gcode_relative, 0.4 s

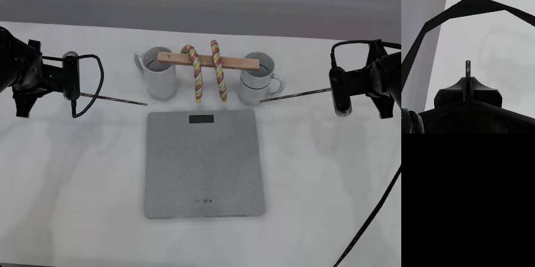R 478 -328 205, 51 -20 -84, -85 -24 -46, 6. L 410 351 196, 34 31 -89, 94 -3 35, 6. Camera 1 -24 869, 44 4 -90, 9 -100 0

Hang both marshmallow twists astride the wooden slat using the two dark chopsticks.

T1 G91 G1 X-4.0 Y-13.3 Z-45.7 A3.3 B5.9 C-0.4 S0.0
T2 G91 G1 X-11.4 Y13.6 Z-41.6 A-3.7 B3.1 C1.4 S0.0
